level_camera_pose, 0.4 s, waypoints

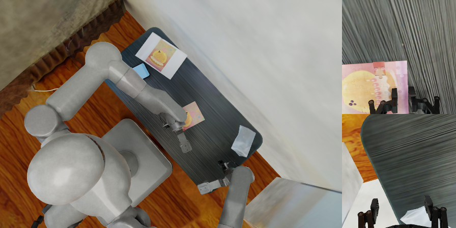R 236 1226 -97, 0 100 0, -47 0 88, 70. L 11 1315 121, 0 100 0, -89 0 -46, 18. Camera 1330, 0 99 13, 100 0 0
R559806226500600500453500588070 L503829280500600500411500454018

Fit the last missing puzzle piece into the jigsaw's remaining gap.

R559806226500600500453500589070 L503824281500600500411500454022
